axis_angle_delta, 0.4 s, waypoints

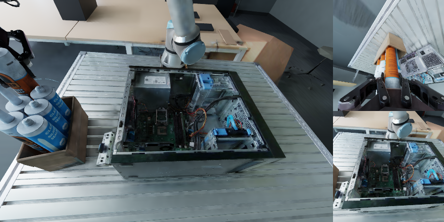R 469 -444 249, 54 51 -67, -69 72 0, 48. Camera 737 -123 486, -60 11 -80, 5 99 10

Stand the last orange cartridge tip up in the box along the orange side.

position: 0.1 0.1 -3.4; rotation: 0.85 0.33 0.40 0.2; gripper: 3.6
